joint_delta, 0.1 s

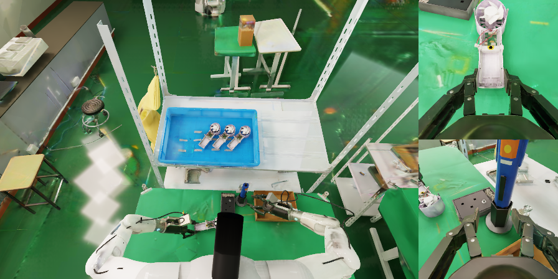R joints 58 -35 -49 42 -26 -67 -28, 450 -206 115, 50 75 -43, 83 -55 2, 54. L joints -59 36 47 -72 66 59 3, 329 104 24, 15 -72 -67, -98 -21 0, 40. Camera -78 49 1335, 63 -1 -78, -1 -100 1

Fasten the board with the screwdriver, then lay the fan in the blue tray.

R491478512473514495484501 L500500500500500500500460
